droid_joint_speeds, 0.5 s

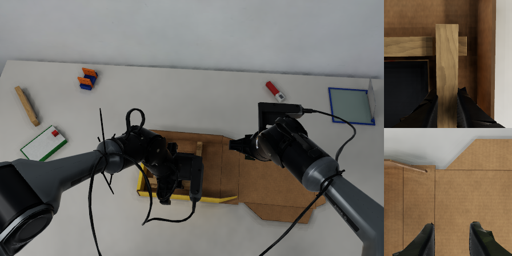R joints 29 90 -60 -13 47 36, 320 -163 133, 33 1 -95, 1 -100 -1, 25. L joints -39 109 -66 -19 42 64, 257 17 46, -2 -26 -97, -100 4 1, 14. Camera 14 -31 821, 45 3 -89, 6 -100 0

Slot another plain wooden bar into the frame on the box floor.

[0.00, 0.00, 0.00, 0.00, 0.00, 0.00, 0.74, 0.00, 0.00, 0.00, 0.00, 0.00, 0.00, 1.00]
